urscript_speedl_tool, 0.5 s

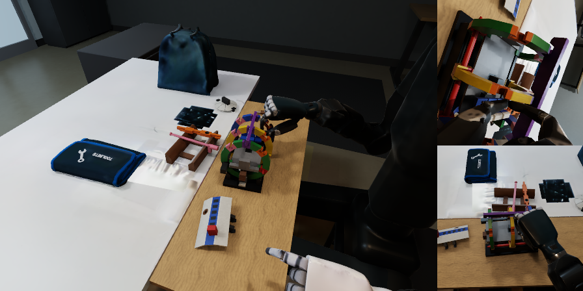R 116 430 587, -77 63 -11, -61 -78 -18, 0, tips 10 99 174, 10 121 182, -6 89 119, -24 94 123, -44 99 121. L 100 422 221, -60 49 63, -71 -69 -14, 37, tips -14 98 176, -12 157 180, 3 103 116, 23 104 115, 41 111 118. Camera 570, 0 63 77, 100 0 0

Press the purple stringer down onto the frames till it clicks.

speedl(in_tool([-0.001, 0.049, 0.007, 0.61, 0.22, -0.25]), a=5) # right
rq_move(255) # right
set_thumb([0.000, 0.000, 0.000]) # right
set_index([0.000, 0.000, 0.000]) # right
set_middle([0.000, 0.000, 0.000]) # right
set_ring([0.000, 0.000, 0.000]) # right
set_little([0.000, 0.000, 0.000]) # right
speedl(in_tool([0.000, 0.000, 0.000, 0.00, 0.00, 0.00]), a=5) # left
rq_move(135) # left
set_thumb([0.000, 0.000, 0.000]) # left
set_index([0.000, 0.000, 0.000]) # left
set_middle([0.000, 0.000, 0.000]) # left
set_ring([0.000, 0.000, 0.000]) # left
set_little([0.000, 0.000, 0.000]) # left
